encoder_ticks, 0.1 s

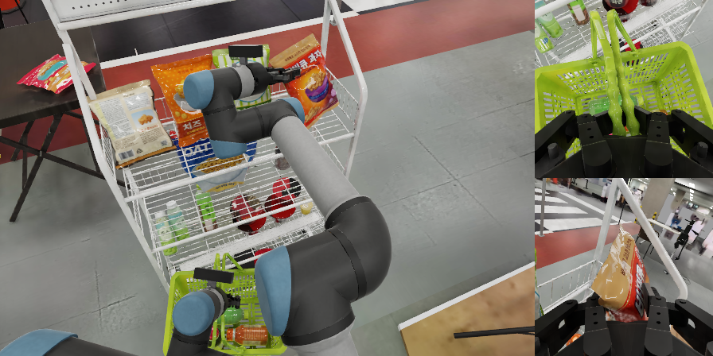R joints -179 -31 35 -144 -154 16, 902 -327 1112, 35 -90 -28, -84 -43 34, 37. L joints -217 -51 123 -189 -86 -6, 563 5 701, 41 -23 -88, -50 -86 0, 0. Camera 160 24 1656, 60 -23 -77, -37 -93 -1
11,1694,2447,407,291,2230,37,-426,1463,3442,-102,1065,1974,0

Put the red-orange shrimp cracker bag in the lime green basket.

-3,1586,2592,390,384,2230,36,-426,1463,3442,-102,1065,1974,0
